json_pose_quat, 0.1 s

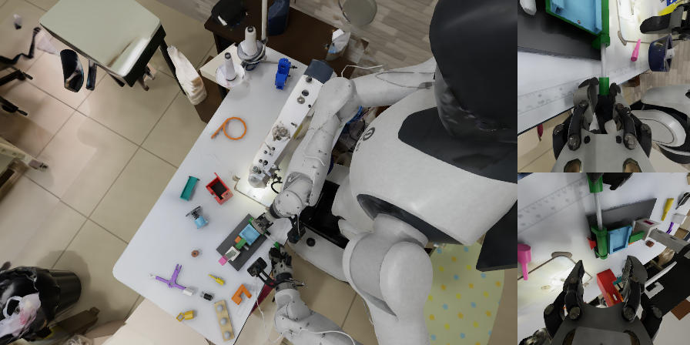R 244 262 89, 20 44 -88, 25 84 48, 71. L 144 317 35, 48 -64 -60, -18 -74 65, 18. Camera 237 308 1017, 12 -21 -97, -87 -50 0
{"right": {"position": [0.244, 0.262, 0.089], "rotation": [0.070, 0.146, 0.957, 0.240], "gripper": 0.071}, "left": {"position": [0.144, 0.317, 0.035], "rotation": [0.361, 0.894, 0.008, 0.266], "gripper": 0.018}}

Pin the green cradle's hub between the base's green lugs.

{"right": {"position": [0.252, 0.236, 0.146], "rotation": [0.026, 0.214, 0.952, 0.218], "gripper": 0.072}, "left": {"rotation": [0.360, 0.894, 0.008, 0.266], "gripper": 0.000}}
